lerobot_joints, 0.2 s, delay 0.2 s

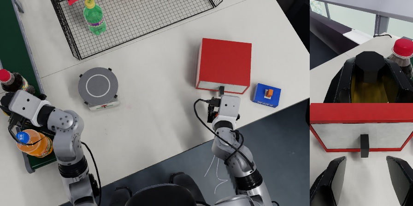R joints -2 -28 -5 -34 57 46 -48, 288 -256 60, 79 -33 -51, -38 -92 1, 49. L joints -50 17 10 -10 -25 53 72, 378 291 224, 57 81 -13, 82 -57 -1, 28. Camera 78 4 941, 28 -7 -96, -25 -97 0
{"right_j1.pos": -1.8, "right_j2.pos": -28.0, "right_j3.pos": -5.1, "right_j4.pos": -34.0, "right_j5.pos": 56.6, "right_j6.pos": 46.0, "right_j7.pos": -48.3, "right_grip.pos": 60, "left_j1.pos": -49.6, "left_j2.pos": 17.2, "left_j3.pos": 9.6, "left_j4.pos": -9.8, "left_j5.pos": -25.3, "left_j6.pos": 53.4, "left_j7.pos": 71.7, "left_grip.pos": 34}

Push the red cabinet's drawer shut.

{"right_j1.pos": -1.6, "right_j2.pos": -27.7, "right_j3.pos": -5.2, "right_j4.pos": -34.5, "right_j5.pos": 56.8, "right_j6.pos": 46.1, "right_j7.pos": -48.7, "right_grip.pos": 61, "left_j1.pos": -47.7, "left_j2.pos": 17.2, "left_j3.pos": 8.1, "left_j4.pos": -9.5, "left_j5.pos": -24.2, "left_j6.pos": 50.5, "left_j7.pos": 70.5, "left_grip.pos": 63}
